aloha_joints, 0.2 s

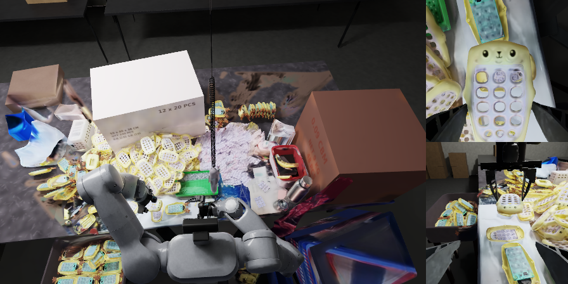R joints -94 -56 54 -114 11 14 42, 257 89 154, 12 93 -34, 99 -12 0, 82. L joints 137 66 -81 -115 -55 -4 -13, 314 293 115, 5 -7 -100, -98 18 -7, 65. Camera -126 -27 1407, 53 -3 -85, -5 -100 0
[2.397, 1.148, -1.417, -2.009, -0.954, -0.067, -0.226, 0.78, -1.634, -0.973, 0.942, -1.996, 0.194, 0.249, 0.735, 0.99]

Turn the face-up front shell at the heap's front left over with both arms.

[2.375, 1.165, -1.454, -2.062, -1.010, -0.029, -0.238, 0.70, -1.605, -1.029, 0.905, -1.957, 0.167, 0.260, 0.724, 1.00]
